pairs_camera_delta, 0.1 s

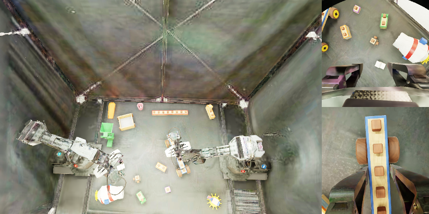R 81 242 1193, -18 -6 98, 94 -31 15, 31. L -223 309 976, 27 51 82, -73 66 -17, 51. Camera 1244, 2 -44 -90

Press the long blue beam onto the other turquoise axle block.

R: position x=+0 y=-1 z=-4 rotation rx=+1.2 ry=-0.3 rz=-0.1 grip=-31 | L: rotation rx=+0.1 ry=+0.1 rz=+0.0 grip=+1
